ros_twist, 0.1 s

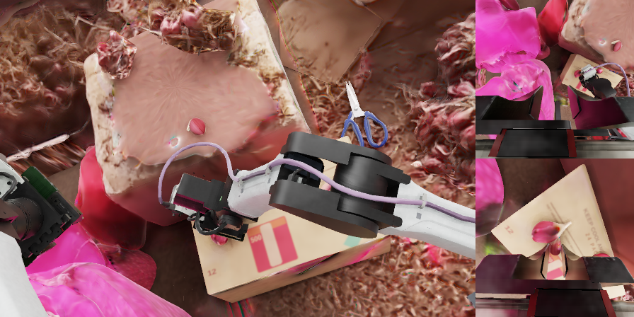R 389 142 187, 34 35 -88, 72 -69 0, 26. L 414 337 502, 51 10 -86, 20 -98 0, 56. Camera 2 3 1114, 49 6 -87, -46 -83 -31

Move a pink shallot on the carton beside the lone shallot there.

right_twist: {linear: {x: 0.002, y: 0.006, z: 0.000}, angular: {x: 0.03, y: -0.02, z: 0.04}}
right_gripper: {position: 0.039}
left_twist: {linear: {x: 0.000, y: 0.000, z: 0.000}, angular: {x: 0.00, y: 0.00, z: 0.00}}
left_gripper: {position: 0.057}
